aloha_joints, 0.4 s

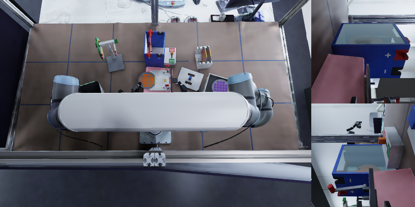R joints 0 -87 108 -157 -32 267, 349 -204 112, 84 55 0, 0 0 -100, 36. L joints -2 -106 -104 -17 38 92, 349 119 111, 79 -62 0, 0 0 100, 42. Camera -141 -15 1607, 21 1 -98, -1 -100 -1
[-0.028, -1.846, -1.813, -0.290, 0.661, 1.599, 0.48, -0.006, -1.510, 1.892, -2.732, -0.563, 4.667, 0.41]

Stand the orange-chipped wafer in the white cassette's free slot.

[-0.040, -1.863, -1.801, -0.271, 0.671, 1.582, 0.48, -0.006, -1.510, 1.892, -2.732, -0.563, 4.667, 0.40]
